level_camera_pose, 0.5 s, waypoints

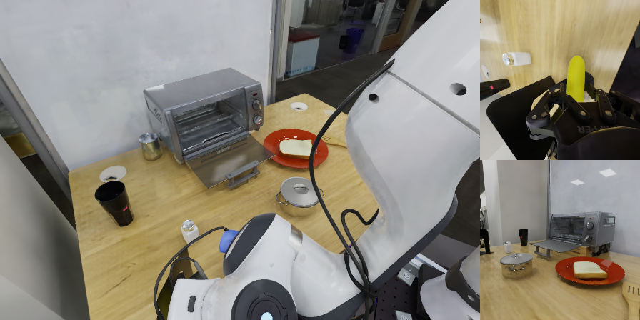R -71 585 195, -28 90 34, 57 44 -69, 58. Camera 615, 0 65 76, 100 0 0
R482646299472590534557544431058

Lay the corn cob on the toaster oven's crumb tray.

R482646298472590534557544431000
